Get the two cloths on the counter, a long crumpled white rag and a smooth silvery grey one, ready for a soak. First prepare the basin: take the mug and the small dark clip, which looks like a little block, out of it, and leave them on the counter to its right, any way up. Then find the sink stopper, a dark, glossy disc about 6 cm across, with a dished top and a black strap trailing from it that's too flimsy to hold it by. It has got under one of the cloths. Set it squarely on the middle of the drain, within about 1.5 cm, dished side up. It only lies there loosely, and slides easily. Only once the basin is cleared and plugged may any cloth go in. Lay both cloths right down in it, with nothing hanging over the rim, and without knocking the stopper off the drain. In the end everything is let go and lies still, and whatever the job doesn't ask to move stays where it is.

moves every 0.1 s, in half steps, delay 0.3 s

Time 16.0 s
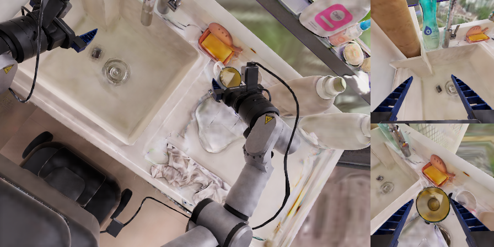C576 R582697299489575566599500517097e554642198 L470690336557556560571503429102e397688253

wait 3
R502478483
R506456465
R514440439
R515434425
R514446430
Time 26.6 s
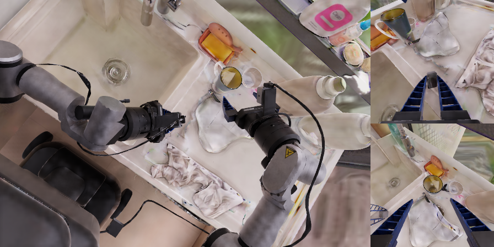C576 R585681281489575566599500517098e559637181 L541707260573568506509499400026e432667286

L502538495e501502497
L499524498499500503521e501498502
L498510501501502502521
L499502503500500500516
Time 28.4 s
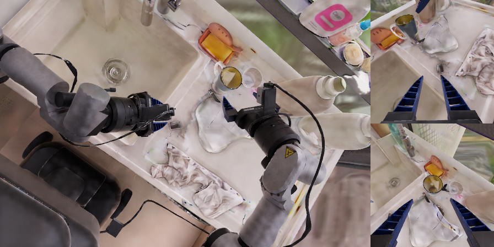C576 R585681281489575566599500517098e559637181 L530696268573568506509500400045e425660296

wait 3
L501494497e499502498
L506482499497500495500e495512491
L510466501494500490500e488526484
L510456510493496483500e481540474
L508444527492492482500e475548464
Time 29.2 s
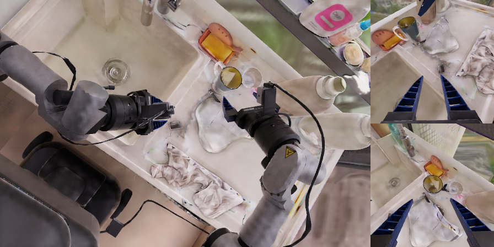C576 R585681281489575566599500517098e559637181 L531693268574567505508499400045e424662295

L498442549491486480500e470554455
L486442577493480479500e464558447
L466454604495474482500e459558438
L444468630496466484500e455556431
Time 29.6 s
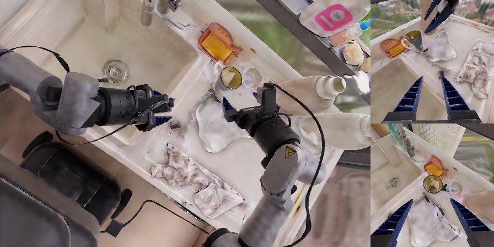C576 R585681281489575566599500517098e559637181 L532682275583556508513494401045e419671288

L417488647499462489500e450550427
L391512653501458497500e450544423
L368530649499456503500e452536422
L349544635500456509500e453530423
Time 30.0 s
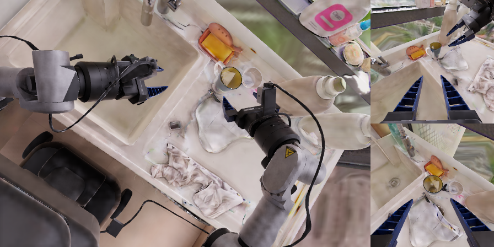C576 R585681281489575566599500517098e559637181 L522675297585548523531492405045e411680277

L339552618502458512500e455522427
L343554592502462515500e460516433
L359550567500468516500e469510444
L391540543501476513500e478506457
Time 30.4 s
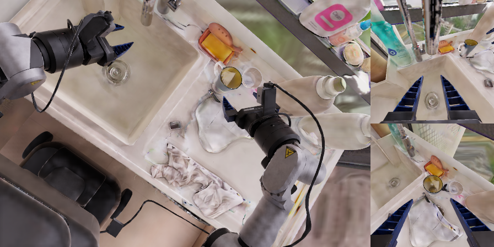C576 R585681281489575566599500517098e559637181 L493682325572551548557497418046e402686263

L433524524499486507500e486502471
L472512507499494503500e493502488
L491504500
hold
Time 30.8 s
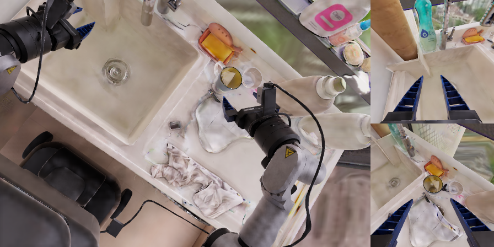C576 R585681281489575566599500517098e559637181 L471690336558556560570504429046e397688254

hold
hold
R501506490500510504500
R503512480498518508500
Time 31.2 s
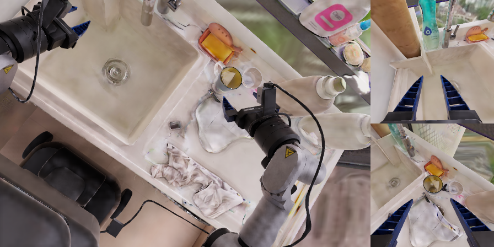C576 R585681281489575566599501515098e559637179 L470690335557556560571504429046e397688253

R505520468497526511500
R506520465498532513500
R505524460496534514500
R505524460496532514500
R506522462496532514500
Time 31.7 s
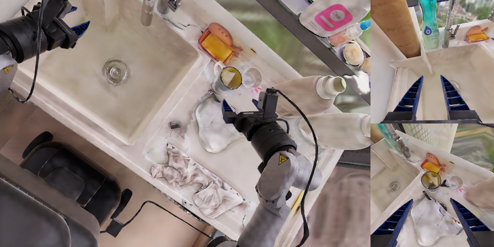C576 R586685275496575566599510494098e558638173 L470690335557556560571504429046e396688253

R506522462497532515500
R505520463497532515500
R505522463496534514500
R505522463496534514500
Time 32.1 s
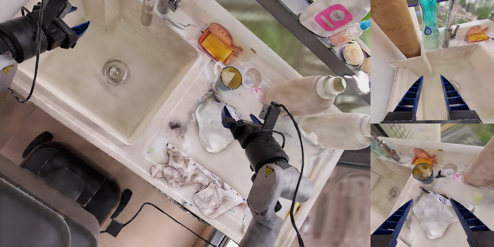C576 R587688269502576565594520474098e557638166 L470690335557556560571504429046e396688253

R503520464496530514500
R503512477498518508500
R502510483498514505500
R504510482498516505500
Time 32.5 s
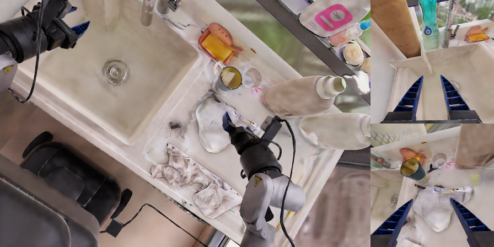C576 R588693261509579561582529450098e555638159 L470690335557556560571504429046e396688253

R504510482498516505500
R501508486498514505500
R500504491500508504500
R502504492499506503500
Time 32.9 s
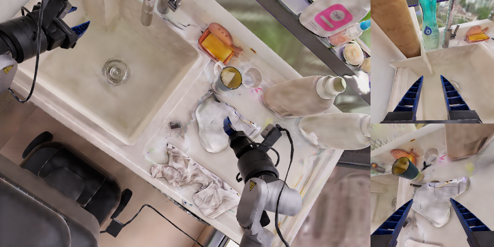C576 R588695257513580558574532440098e555638156 L470690335557556560571504429046e396688253

R503506489500510504500
R502506487498512505500
R501506490499508503500
R503502496
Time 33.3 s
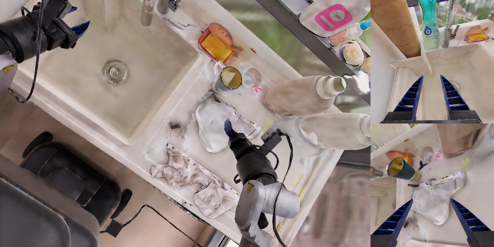C576 R588696255514581557568534435098e554638155 L470690335557556560571504429046e396688253

hold
hold
hold
R503526501500502500500
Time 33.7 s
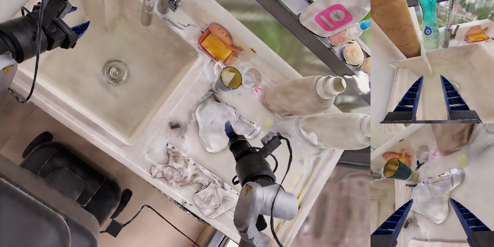C576 R588697254514581556567534434098e554638154 L470690335557556560571504429046e396688253

R503556501500504500500
R498570501
R498564501
R502550503
R503542505
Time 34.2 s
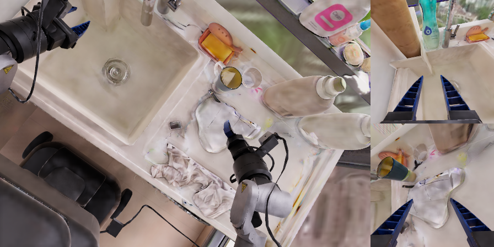C576 R589706255516581556566534433098e553642155 L470690335557556560571504429046e396688253

R502522503500502500460
R498510501498502501460
R497504499498500501460
R497502502500500500460
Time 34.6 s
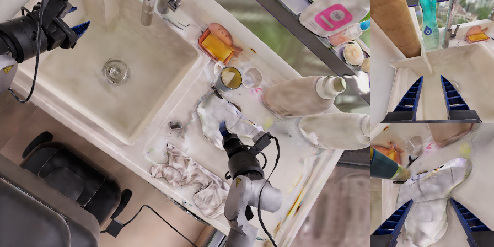C576 R590712255516581557565534432086e551646157 L470690335557556560571504429046e396688253

R498502501500500500460
R498502501501500502460
R498502501501500502460
R500500500500500500460
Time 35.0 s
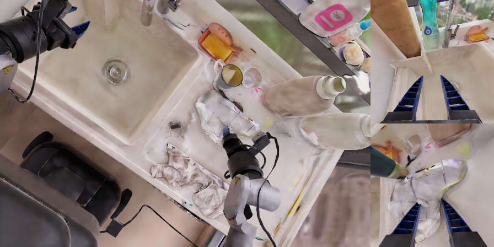C576 R590712255516581556565534432047e551646157 L470690335557556560571504429046e396688253

R498476497
R496452493
R494426490
R490414487
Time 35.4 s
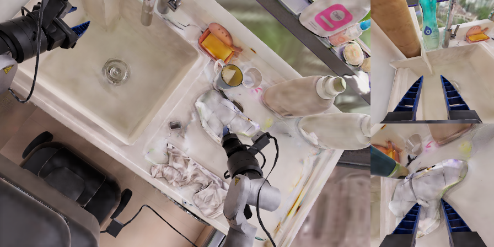C576 R589710255516581556565534432046e552644156 L470690335557556560571504429046e396688253

R494424490
R495440491
R496470493
R499488498e500504500
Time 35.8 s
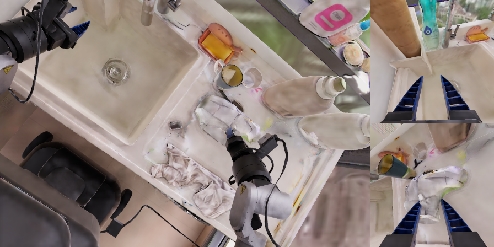C576 R588695253516581556565534432046e553638153 L470690335557556560571504429046e396688253

Re498508501
hold
hold
hold
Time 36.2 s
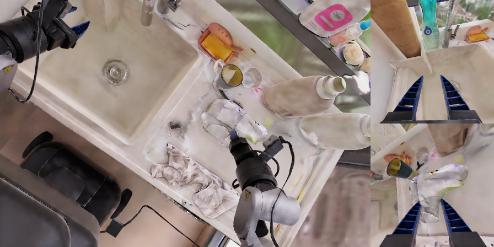C576 R588693252516581556565534432046e553636152 L470690335557556560571504429046e396688253

hold
R521500484
R542502465
R561504450
R561504450
R559504453
